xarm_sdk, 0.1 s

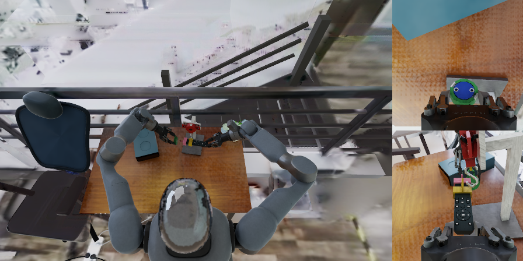R 545 -82 142, 4 78 -62, 97 -19 -18, 37. L 609 115 83, -12 -65 -75, 99 -16 -2, 52. Camera -94 -32 1268, 55 1 -84, -1 -100 -1
right.set_servo_cartesian([545.2, -81.6, 141.9, -164.2, -49.7, 66.5])
right.set_gripper_position(304)
left.set_servo_cartesian([609.1, 114.8, 83.3, -178.1, 41.2, 82.1])
left.set_gripper_position(426)

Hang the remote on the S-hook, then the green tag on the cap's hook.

right.set_servo_cartesian([545.4, -81.6, 141.8, -164.3, -49.7, 66.5])
right.set_gripper_position(0)
left.set_servo_cartesian([606.8, 107.9, 83.2, -178.7, 41.1, 80.7])
left.set_gripper_position(89)
